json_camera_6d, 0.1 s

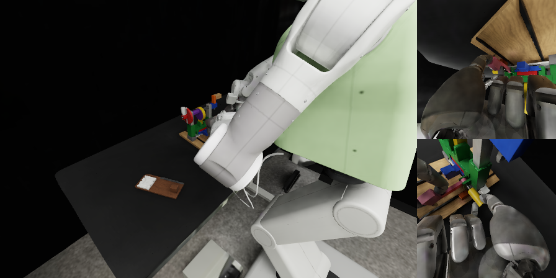R 56 -75 1006, -88 43 20, -43 -90 4, 15, tips -42 -84 194, -41 -106 195, -24 -79 96, -4 -83 91, 16 -88 80. L 57 -24 924, 5 54 84, -68 -59 43, 25, tips -43 78 196, -44 112 197, -25 76 99, -5 79 94, 14 82 85. Camera 564, 0 -82 -57
{"right": {"position": [0.056, -0.075, 1.006], "rotation": [-0.197, 0.052, -0.979, -0.434, -0.900, 0.039], "gripper": 0.015, "thumb": [-0.042, -0.084, 0.194], "index": [-0.041, -0.106, 0.195], "middle": [-0.024, -0.079, 0.096], "ring": [-0.004, -0.083, 0.091], "little": [0.016, -0.088, 0.080]}, "left": {"position": [0.057, -0.024, 0.924], "rotation": [-0.728, 0.594, -0.342, -0.683, -0.593, 0.426], "gripper": 0.025, "thumb": [-0.043, 0.078, 0.196], "index": [-0.044, 0.112, 0.197], "middle": [-0.025, 0.076, 0.099], "ring": [-0.005, 0.079, 0.094], "little": [0.014, 0.082, 0.085]}}

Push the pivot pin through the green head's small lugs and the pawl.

{"right": {"position": [0.054, -0.075, 1.004], "rotation": [-0.193, 0.051, -0.980, -0.429, -0.903, 0.037], "gripper": 0.000, "thumb": [-0.042, -0.084, 0.194], "index": [-0.041, -0.106, 0.195], "middle": [-0.024, -0.079, 0.096], "ring": [-0.004, -0.083, 0.091], "little": [0.016, -0.088, 0.080]}, "left": {"position": [0.057, -0.025, 0.924], "rotation": [-0.728, 0.594, -0.342, -0.683, -0.593, 0.426], "gripper": 0.000, "thumb": [-0.043, 0.078, 0.196], "index": [-0.044, 0.112, 0.197], "middle": [-0.025, 0.076, 0.099], "ring": [-0.005, 0.079, 0.094], "little": [0.014, 0.082, 0.085]}}
